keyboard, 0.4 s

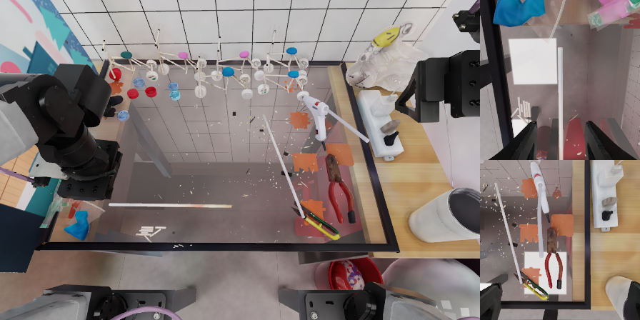R 269 253 212, 0 89 45, 100 0 1, 90. L -255 436 161, -17 99 -1, 2 1 100, 34. Camera 564, 1 89 45, 100 -1 0

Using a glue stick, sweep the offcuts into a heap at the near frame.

esc
